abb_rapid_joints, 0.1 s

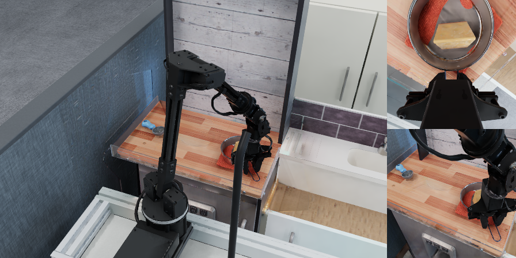R joints -24 11 37 5 41 -67, 245 -106 33, 2 0 -100, 62 -78 2, 19. Camera -516 -294 767, 72 32 -62, 40 -92 -1
MoveAbsJ [-24.3,10.9,36.7,5.2,40.7,-66.8], vmax, fine, tool0;
g_MoveTo 19.4;

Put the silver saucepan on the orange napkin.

MoveAbsJ [-24.6,11.5,36.0,5.3,41.2,-66.6], vmax, fine, tool0;
g_MoveTo 0.0;
